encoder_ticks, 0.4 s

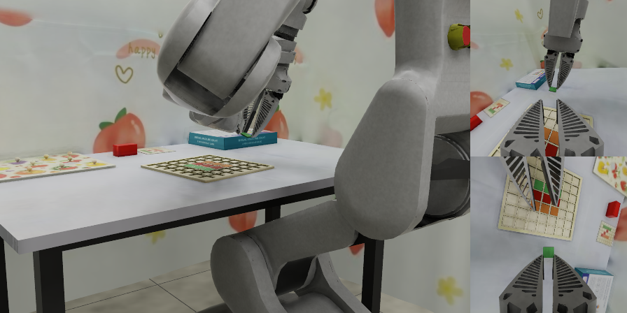R joints 42 -19 -152 -113 61 -22 11, 531 -92 75, 30 14 -94, 89 32 34, 20. L joints 104 42 12 -127 -14 18 -24, 476 14 94, 61 -72 -35, -79 -57 -21, 29. Camera -440 707 230, 78 -60 -18, -61 -79 1
2528,1830,320,763,2741,1800,2172,20,3232,2529,2179,604,1884,2249,1779,29

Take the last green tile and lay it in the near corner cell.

2528,1830,320,764,2741,1800,2172,14,3089,2535,2271,691,1929,2224,1706,30
